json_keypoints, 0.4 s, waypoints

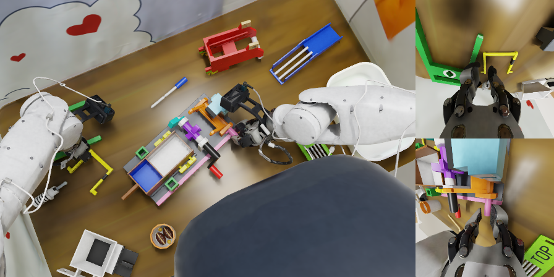R 344 -134 63, 25 49 -84, 35 -85 -39, 20. L 476 242 51, -3 8 -100, -92 -40 -1, 16. Camera 179 25 1030, 20 -9 -98, -42 -91 0
{"right": {"points": [313.8, -192.5, 163.7, 337.1, -116.9, 71.3, 351.3, -150.9, 55.7]}, "left": {"points": [478.9, 231.6, 170.6, 459.1, 234.6, 50.9, 491.9, 248.8, 51.2]}}

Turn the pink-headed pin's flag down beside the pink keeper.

{"right": {"points": [324.2, -224.2, 143.7, 340.8, -127.1, 72.9, 351.5, -152.4, 49.7]}, "left": {"points": [478.8, 231.1, 170.3, 459.5, 234.5, 50.6, 491.7, 248.4, 50.9]}}
